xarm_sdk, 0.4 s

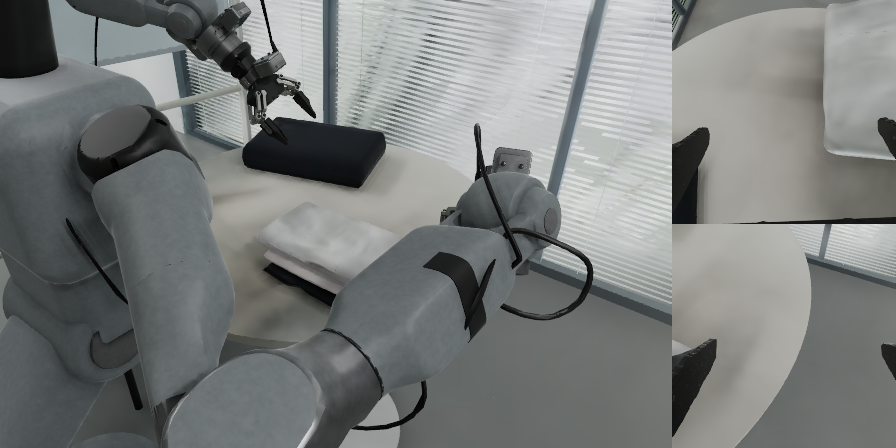R 421 -455 162, 75 28 -60, 37 -93 3, 100. L 433 -60 217, 21 -67 -71, -98 -17 -13, 100. Camera -289 -696 635, 66 51 -55, 61 -79 0
right.set_servo_cartesian([420.5, -455.5, 162.0, 176.8, -53.2, 24.5])
right.set_gripper_position(850)
left.set_servo_cartesian([432.9, -60.0, 216.9, -169.8, -44.1, -87.1])
left.set_gripper_position(850)

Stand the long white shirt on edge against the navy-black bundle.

left.set_servo_cartesian([351.3, -130.4, 180.3, -179.7, -43.3, -88.7])
